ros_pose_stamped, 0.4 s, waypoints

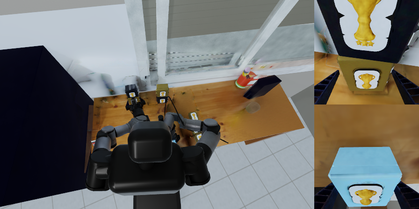R 169 -151 35, -30 -4 -95, 14 -99 0, 89. L 555 135 83, 91 28 -30, 29 -96 0, 103. Camera -36 -50 1242, 42 -1 -91, -5 -100 -1
right_pose: {position: {x: 0.1690, y: -0.1506, z: 0.0348}, orientation: {x: 0.985, y: 0.071, z: -0.154, w: 0.011}}
right_gripper: {position: 0.0886}
left_pose: {position: {x: 0.5550, y: 0.1350, z: 0.0835}, orientation: {x: -0.798, y: -0.119, z: -0.585, w: 0.086}}
left_gripper: {position: 0.1026}

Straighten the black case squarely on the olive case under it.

right_pose: {position: {x: 0.1741, y: -0.1511, z: 0.0581}, orientation: {x: 0.985, y: 0.075, z: -0.155, w: 0.012}}
right_gripper: {position: 0.1033}
left_pose: {position: {x: 0.5087, y: 0.1210, z: 0.1151}, orientation: {x: -0.806, y: -0.094, z: -0.581, w: 0.066}}
left_gripper: {position: 0.1030}
